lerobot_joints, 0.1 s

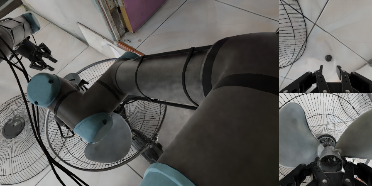R joints 147 -53 89 -137 -109 98, 356 323 218, 38 -3 -92, 64 73 24, 66. L joints 119 -31 61 -105 -114 -238, 635 681 106, 0 -47 -88, 100 0 0, 44. Camera -1 4 873, 51 25 -82, 13 -97 -21
{"right_j1.pos": 146.8, "right_j2.pos": -52.8, "right_j3.pos": 89.1, "right_j4.pos": -137.5, "right_j5.pos": -109.4, "right_j6.pos": 98.2, "right_grip.pos": 75, "left_j1.pos": 118.9, "left_j2.pos": -31.5, "left_j3.pos": 61.4, "left_j4.pos": -105.4, "left_j5.pos": -114.3, "left_j6.pos": -237.7, "left_grip.pos": 50}

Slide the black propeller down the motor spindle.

{"right_j1.pos": 146.7, "right_j2.pos": -52.5, "right_j3.pos": 88.8, "right_j4.pos": -137.6, "right_j5.pos": -109.5, "right_j6.pos": 98.2, "right_grip.pos": 29, "left_j1.pos": 118.9, "left_j2.pos": -31.5, "left_j3.pos": 61.4, "left_j4.pos": -105.4, "left_j5.pos": -114.3, "left_j6.pos": -237.7, "left_grip.pos": 50}
